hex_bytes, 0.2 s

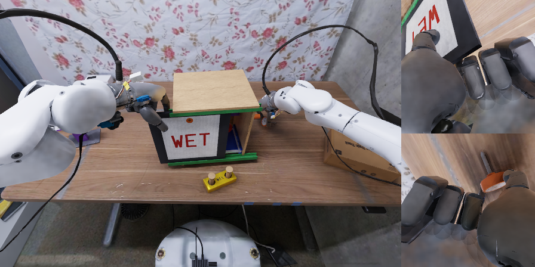R 285 578 602, 49 87 8, 19 -2 -98, 39, tips -60 -140 229, -60 -192 232, -20 -142 134, -1 -145 130, 17 -145 120. L -106 374 383, 1 100 4, -5 -4 100, 23, tips -75 150 215, -75 183 215, -35 150 115, -16 152 116, 7 157 113. Camera 609, -1 74 68, 100 1 0

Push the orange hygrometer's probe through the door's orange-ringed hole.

8968236E186B7BD7BDFFF8008008008008008008008008008008008008008008008B08007F37F7804801B9E8008008007FB80D803800800800800800800800800800
